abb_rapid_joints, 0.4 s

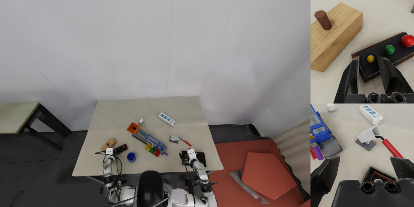R joints 9 -63 -22 -25 61 41 18, 290 -222 132, 79 38 -47, 43 -90 -1, 80. L joints -6 41 26 3 -25 49 -22, 315 347 31, 80 5 -60, 7 -100 1, 28. Camera -47 -39 1093, 65 4 -76, 3 -100 -3
T_ROB_R: MoveAbsJ [9.3,-62.7,-22.3,-25.1,60.6,40.6,17.8], vmax, fine, tool0;
T_ROB_R: g_MoveTo 80.5;
T_ROB_L: MoveAbsJ [-5.8,41.3,25.8,3.1,-25.3,49.3,-21.7], vmax, fine, tool0;
T_ROB_L: g_MoveTo 28.0;

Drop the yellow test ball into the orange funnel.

T_ROB_R: g_MoveTo 80.4;
T_ROB_L: MoveAbsJ [-6.0,41.2,25.7,2.9,-25.1,49.5,-21.5], vmax, fine, tool0;
T_ROB_L: g_MoveTo 2.4;
